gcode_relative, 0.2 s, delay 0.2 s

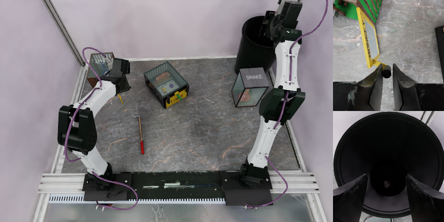R 600 -446 327, 90 -21 -39, -22 -97 0, 60. L 431 259 144, 65 25 -72, 36 -93 0, 13. Camera -176 1 949, 50 4 -86, 0 -100 -4

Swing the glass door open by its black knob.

T1 G91 G1 X-0.5 Y-0.2 Z-0.1 A0.0 B0.0 C0.0 S60.5
T2 G91 G1 X4.0 Y-3.8 Z0.2 A0.0 B0.0 C0.2 S0.0
